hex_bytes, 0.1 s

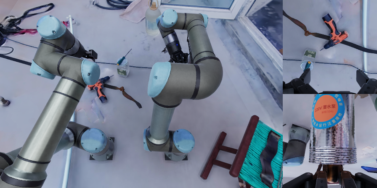R 256 638 559, 43 59 -69, 85 0 53, 21. L -285 557 560, -1 89 45, -100 -1 1, 87. Camera 964, 2 85 53, 100 -2 0

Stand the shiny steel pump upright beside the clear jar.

84782371777A74E7BFFFB800800800800800800005
